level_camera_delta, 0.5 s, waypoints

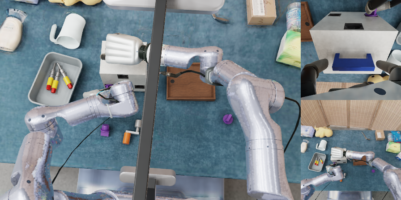R -78 1030 468, 1 95 31, -100 0 3, 84, tips 0 83 131, -9 156 141, -17 88 82, -34 80 76, -54 84 76. L -132 1166 407, 46 60 65, -78 62 -2, 14, tips -10 103 115, 7 116 144, 12 80 78, 30 77 73, 48 81 67. Camera 1221, 0 95 30, 100 0 0

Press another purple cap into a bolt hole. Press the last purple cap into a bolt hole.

R539469472495503502499t500500500i500499500 L487485461495489487508t500500500i500501500
